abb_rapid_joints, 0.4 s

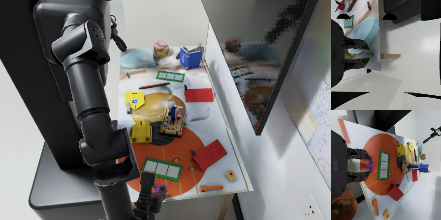R joints -30 -64 120 -45 -50 -65 26, 203 -385 38, 18 68 -71, 97 -25 0, 40. L joints -114 119 -169 -58 -118 15 32, 50 713 49, 49 -3 -87, 7 100 0, 31. Camera 194 -895 1032, 7 70 -71, 100 -9 0
T_ROB_R: MoveAbsJ [-30.5,-63.7,120.3,-45.4,-50.0,-64.5,25.9], vmax, fine, tool0;
T_ROB_R: g_MoveTo 40.1;
T_ROB_L: MoveAbsJ [-114.0,118.8,-168.6,-58.3,-117.9,14.9,31.9], vmax, fine, tool0;
T_ROB_L: g_MoveTo 30.7;

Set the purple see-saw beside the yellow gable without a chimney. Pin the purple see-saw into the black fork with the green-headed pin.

T_ROB_R: MoveAbsJ [-30.2,-61.8,120.2,-44.2,-50.3,-63.8,25.5], vmax, fine, tool0;
T_ROB_R: g_MoveTo 40.5;
T_ROB_L: MoveAbsJ [-124.1,123.3,-167.0,-54.5,-127.0,10.1,34.6], vmax, fine, tool0;
T_ROB_L: g_MoveTo 30.3;
